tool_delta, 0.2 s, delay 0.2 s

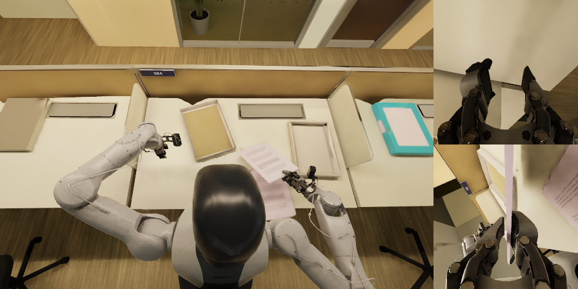R 376 921 202, -52 48 71, 7 85 -52, 6. L -289 927 310, 0 100 0, 31 0 -95, 40. Camera 1106, 1 93 37, 100 -1 0

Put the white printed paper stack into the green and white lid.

R475452612516508500494 L500500500500500500501
